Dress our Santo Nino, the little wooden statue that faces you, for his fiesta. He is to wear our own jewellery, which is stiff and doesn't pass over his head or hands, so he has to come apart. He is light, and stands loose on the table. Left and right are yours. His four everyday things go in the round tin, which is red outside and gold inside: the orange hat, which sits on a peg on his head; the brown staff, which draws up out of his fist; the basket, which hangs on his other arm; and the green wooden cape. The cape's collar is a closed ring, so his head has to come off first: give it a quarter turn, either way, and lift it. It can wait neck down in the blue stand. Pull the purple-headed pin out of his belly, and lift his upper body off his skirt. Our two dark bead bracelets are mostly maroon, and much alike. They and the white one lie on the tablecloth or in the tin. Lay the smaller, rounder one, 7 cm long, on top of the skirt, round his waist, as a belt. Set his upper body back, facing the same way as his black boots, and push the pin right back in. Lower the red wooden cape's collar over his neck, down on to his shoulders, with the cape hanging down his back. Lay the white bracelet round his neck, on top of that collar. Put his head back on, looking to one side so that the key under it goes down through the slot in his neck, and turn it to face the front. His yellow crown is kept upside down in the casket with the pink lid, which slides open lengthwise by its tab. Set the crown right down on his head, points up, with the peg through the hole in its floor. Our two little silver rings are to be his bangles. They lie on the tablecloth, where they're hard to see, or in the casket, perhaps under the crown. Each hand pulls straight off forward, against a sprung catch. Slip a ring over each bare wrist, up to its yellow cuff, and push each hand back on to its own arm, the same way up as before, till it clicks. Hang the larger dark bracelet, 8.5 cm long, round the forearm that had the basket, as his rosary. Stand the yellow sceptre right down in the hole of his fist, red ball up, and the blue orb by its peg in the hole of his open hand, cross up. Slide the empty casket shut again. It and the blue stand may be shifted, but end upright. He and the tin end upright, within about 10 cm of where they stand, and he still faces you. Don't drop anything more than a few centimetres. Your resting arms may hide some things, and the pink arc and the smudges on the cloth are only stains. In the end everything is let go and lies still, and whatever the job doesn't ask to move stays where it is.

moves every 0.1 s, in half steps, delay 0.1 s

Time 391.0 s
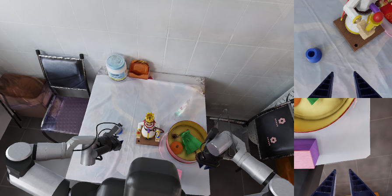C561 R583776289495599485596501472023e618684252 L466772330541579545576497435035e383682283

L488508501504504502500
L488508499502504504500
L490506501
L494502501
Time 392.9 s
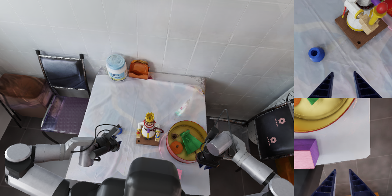C561 R583776289495599485596501472023e618684252 L464774330541579546574500433035e383682281

done
